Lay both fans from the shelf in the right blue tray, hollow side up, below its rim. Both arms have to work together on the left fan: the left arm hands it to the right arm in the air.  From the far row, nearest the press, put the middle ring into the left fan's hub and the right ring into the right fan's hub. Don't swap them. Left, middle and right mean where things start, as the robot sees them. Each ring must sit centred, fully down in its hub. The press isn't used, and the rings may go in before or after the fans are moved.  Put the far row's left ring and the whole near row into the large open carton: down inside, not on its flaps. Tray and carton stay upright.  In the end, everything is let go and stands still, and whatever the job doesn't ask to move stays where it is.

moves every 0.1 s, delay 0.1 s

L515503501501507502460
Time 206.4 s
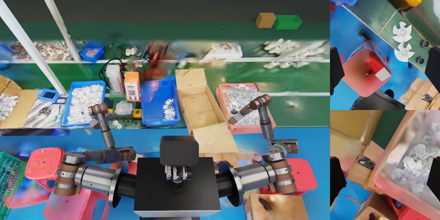C557 R625777415497597526578486561072e666757354 L399789412499596527575483564072e433771344

R500502498 L530507501501515505460
R499502499 L546510501501522507480
R499502499 L556513501501527508495e491516476
L559514500501528509500e481517480
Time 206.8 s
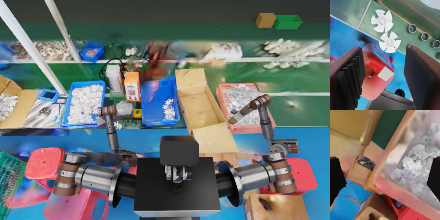C557 R625776416497597526578486561072e666757354 L418791415500595531592488537033e435773339

L557514500502528510500
L545512500501522507500
L536509499500517505500e483505500
L518505499500508503500e482505503
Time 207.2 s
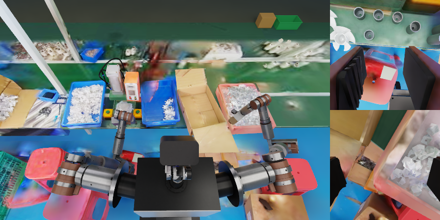C557 R625776416497597526578486561072e666757354 L438795416500594533600499504032e431777334

L503503498
L500502498
L500502498
L500502498
L500502498
L500502498
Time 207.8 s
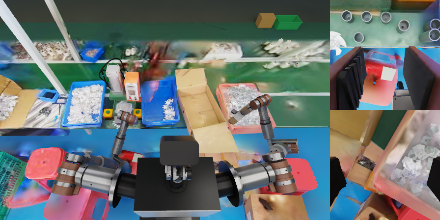C557 R625776416497597526578486561072e666757354 L439796416499594533600500502032e428777335

hold
hold
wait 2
L502501502498490494500
L505502503496480489500
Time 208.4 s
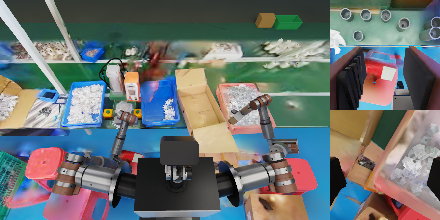C557 R625776416497597526578486561072e666757354 L438797415500595531600497509032e429777335

L507504504493470485500e513493507
L509504505492463482500e513491510
L508504506491462482500
L508504506489462482500
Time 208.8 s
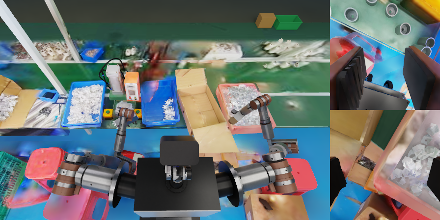C557 R625776416497597526578486561072e666757354 L441799417510597522578478559032e436773338

L509503506487461484500e515486514
L510503506486461485500e503490516
L508503507485462486500
L507504506484462487500
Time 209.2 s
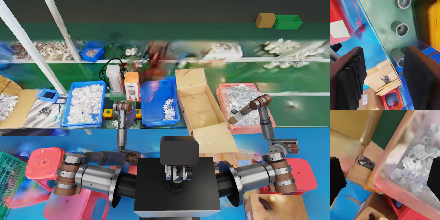C557 R625776416497597526578486561072e666757354 L446801420523597512523482596032e442767344

L509503506485466489500e501491514
L507502505486472492500e499492513
L507504503493486496500
L508507502
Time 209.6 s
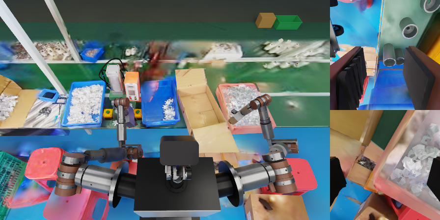C557 R625776416497597526578486561072e666757354 L450802422532595506481500598032e443764348

L508508500e488509497
L507507499e482511498
L503504500
hold
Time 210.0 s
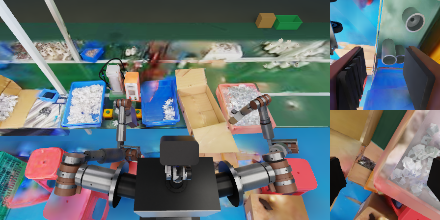C557 R625776416497597526578486561072e666757354 L453805422532594506482500598032e440766348

hold
hold
R483500504500493503472 L503505502
R466501507499486506472 L507511505
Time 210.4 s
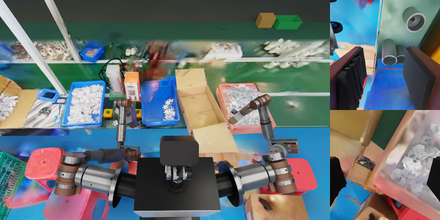C557 R622777416495597525576487564054e664757355 L454805423532594506482500598032e439766348

R450501510500481508490 L506512504e484507500
R439501512501477510500e479500515 L504512502e478509500
R435500512503476511500e478501513 L501511501
R436501513504476511500 L500508501
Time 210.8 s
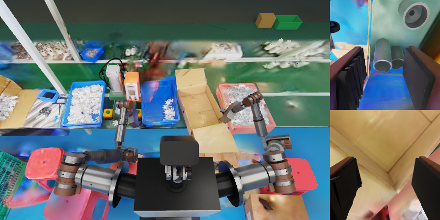C557 R598777421474594522552495585045e656758360 L456810424532594506482500598032e434768348

R436501513505477511500 L501503500500500500491e483505501
R435500512507478511500 L500501499500500500491e477506503
R435500512508478512500 L498502499500500500486
R436501512509478512500 L499500500500500500488
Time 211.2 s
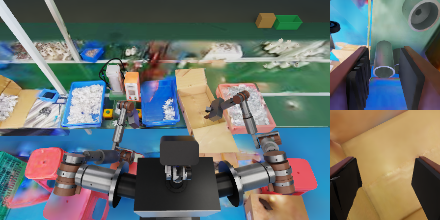C557 R570778426451585517519491598044e643760363 L456811424532594506482500598019e428770348

R436501512511479513500 L495485497500501500493e485501506
R435501512511480513500 L491470495500501500493e481500509
R436503512512481513500 L488459493508517501493
R434502512514481513500 L489449491516533501490
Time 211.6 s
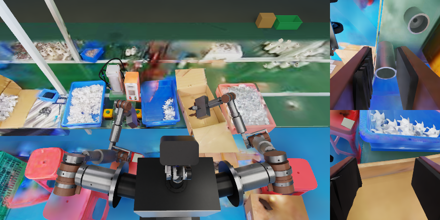C557 R542779432430571512490474596044e629762365 L453801421533594506493496600019e422770350

R436504511515483513500 L499452495520535500490
R434505511515484514500 L507458498522536499504
R443507507511489510500 L521474506522536500500
R450509503507494507500 L531487514522536502490
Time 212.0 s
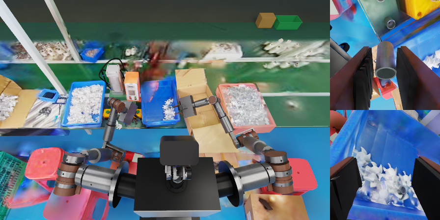C557 R515782437417555508476452584044e614762365 L456783422539590518545465582019e413769354

R468506500503497503500 L538497515522535503490
R484504498 L545501516523534503504
R490502499 L549503514524533504500
R492502499 L550505512524532505490
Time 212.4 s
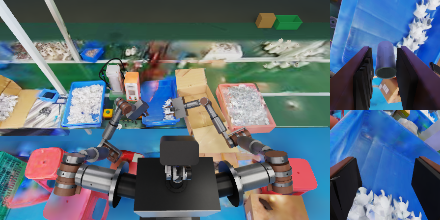C557 R505784436415552507475449582044e606760365 L476782429547584527579447530019e409767358

R495501499 L540504510520526504490
L530504507515519504504e505498503
L515503502507509502500e506500500
L504501499501502500490
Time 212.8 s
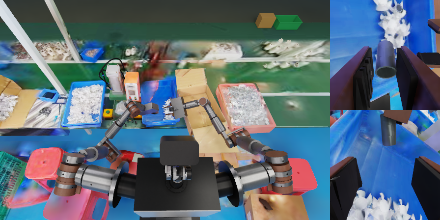C557 R504784436415552507475449582044e605760365 L489784433550580532586449493019e409766360

hold
L500501499500500500504
hold
R490501498 L500501499499500500490
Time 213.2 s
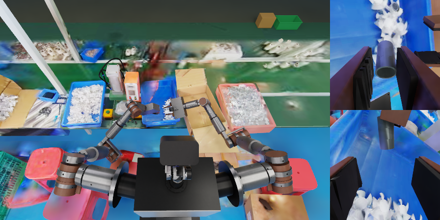C557 R504784436415552507475449582044e603760365 L489784433550580532586449493019e410766359

R480504496
R480505497 L500500500500500500504
R482507499
R485507500 L500500500500500500490
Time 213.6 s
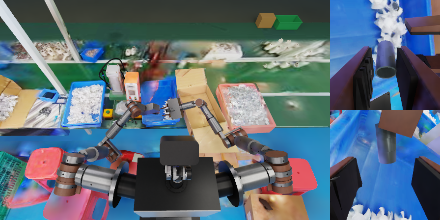C557 R496787435415552507475449582044e599759365 L489784433551580532586449493019e410766359

R488505500
R492503500500500501468 L500500500500500500504
R496501499500500501468
R498501499500500500487 L500500500500500500490
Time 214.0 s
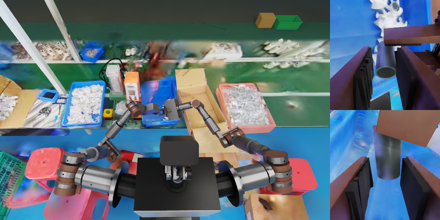C557 R492788435415552507475448582020e596758365 L489784433551580532586449493019e410766359

R499500500500500500493
R500500500500500500493 L500500500500500500504
R500500500500500500493
L500500500500500500514
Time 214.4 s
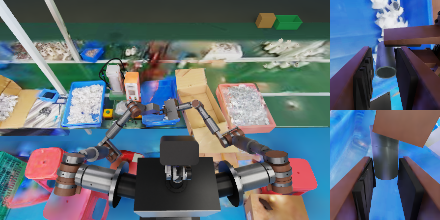C557 R492788436415552507475448582020e596758365 L489784433550580532586449493019e409766359

L500500500500500500512
hold
hold
R499498505 L496494498
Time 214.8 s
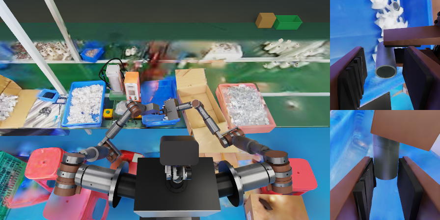C557 R492788435415551507476448582019e596757365 L489784433550580532586449493031e409766359

R499497510 L492487495
R521490510499500493490 L475494488490486497500
R542484508497501486490 L459502482479473494500
R555481511498501483504 L452505478476467493494
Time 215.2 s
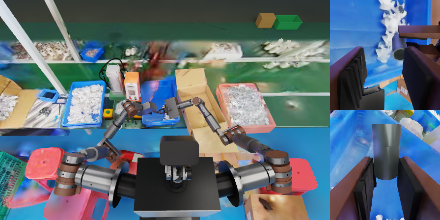C557 R500785439420560506471453584019e600754370 L478781429547583530582446519031e409768357

R562482513498501481500 L447507477474463494494
R563487512498501480490 L454513484474462494500e517510481
R564490512498501480490 L460519491475462495500e521507485
R565494512498501480504 L472527502476461495500
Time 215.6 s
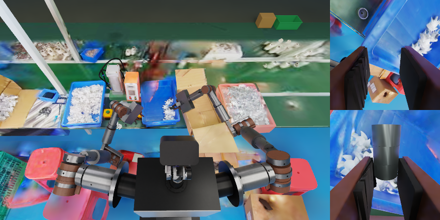C557 R527780442442581503460468586019e611745379 L457786420541589521547459578026e414772350

R565497513498501480500 L481536512476460496500
R562510512497502478490 L491539517479464498500
R558521511497503476490 L498538521482468499500
R536540507498502477504 L503525511490484500500e497496507
